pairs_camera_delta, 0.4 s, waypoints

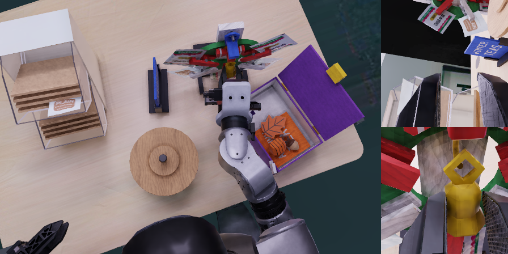R 77 -107 862, -1 -91 42, 100 -2 -2, 18. L -225 178 781, 70 -70 15, 12 32 94, 20. Camera 968, 0 -20 -98

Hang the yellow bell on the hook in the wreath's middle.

R: position x=-2 y=-6 z=+7 rotation rx=+0.3 ry=-0.1 rz=+0.5 grip=-14 | L: position x=+0 y=+0 z=+0 rotation rx=+0.1 ry=+0.1 rz=-0.1 grip=+1
